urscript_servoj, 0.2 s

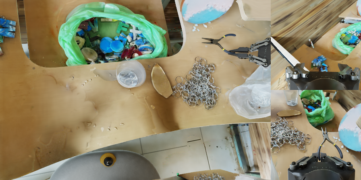R joints -142 -15 71 80 48 31 -41, 441 -350 47, 29 69 -66, 96 -19 22, 7. L joints 137 -48 -111 -126 -41 16 51, 311 415 258, 73 -34 -60, -60 -74 -31, 89. Camera 158 188 720, 23 -28 -93, -10 -96 26
servoj([-2.4819, -0.2534, 1.2359, 1.3891, 0.8413, 0.5419, -0.7178]) # right
rq_move(237) # right
servoj([2.3928, -0.8388, -1.9367, -2.1995, -0.7143, 0.2762, 0.8976]) # left
rq_move(36) # left

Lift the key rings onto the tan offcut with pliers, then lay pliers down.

servoj([-2.4729, -0.2204, 1.2375, 1.4421, 0.7746, 0.5635, -0.6560]) # right
rq_move(255) # right
servoj([2.3972, -0.8247, -1.9343, -2.2202, -0.6604, 0.2208, 0.8998]) # left
rq_move(47) # left
